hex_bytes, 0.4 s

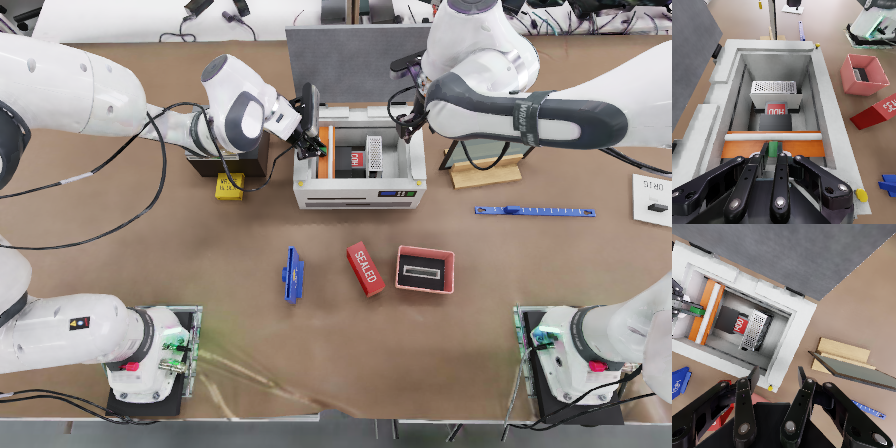R 183 703 462, 0 100 3, 92 -1 39, 61. L -60 806 483, 53 85 0, 0 0 -100, 14. Camera 938, -2 95 32, 100 2 0

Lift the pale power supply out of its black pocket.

8BE65F9247E9801A5E4528008008007FE80A801FFD
